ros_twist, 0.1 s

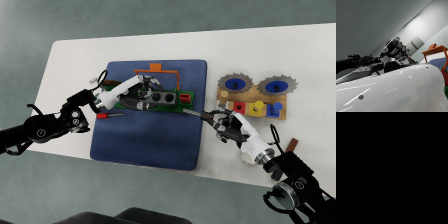R 352 -122 205, 34 88 33, 76 -5 -65, 24, tips -36 123 221, -31 164 205, -40 120 159, -60 125 150, -80 130 142. L 383 18 247, -23 -96 15, 97 -24 -2, 38, tips 36 116 225, 31 172 208, 41 123 159, 61 128 151, 82 135 145. Camera 228 -136 745, 22 23 -95, 14 -97 -20

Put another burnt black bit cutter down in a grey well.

right_twist: {linear: {x: 0.007, y: 0.029, z: 0.009}, angular: {x: 0.10, y: 0.04, z: -0.06}}
right_gripper: {position: 0.000}
right_thumb: {thumb_x: 0.000, thumb_y: 0.000, thumb_z: 0.000}
right_index: {index_x: 0.000, index_y: 0.000, index_z: 0.000}
right_middle: {middle_x: 0.000, middle_y: 0.000, middle_z: 0.000}
right_ring: {ring_x: 0.000, ring_y: 0.000, ring_z: 0.000}
right_little: {little_x: 0.000, little_y: 0.000, little_z: 0.000}
left_twist: {linear: {x: 0.001, y: -0.017, z: -0.035}, angular: {x: 0.07, y: -0.08, z: -0.04}}
left_gripper: {position: 0.035}
left_thumb: {thumb_x: 0.000, thumb_y: 0.000, thumb_z: 0.000}
left_index: {index_x: 0.000, index_y: 0.000, index_z: 0.000}
left_middle: {middle_x: 0.000, middle_y: 0.000, middle_z: 0.000}
left_ring: {ring_x: 0.000, ring_y: 0.000, ring_z: 0.000}
left_little: {little_x: 0.000, little_y: 0.000, little_z: 0.000}
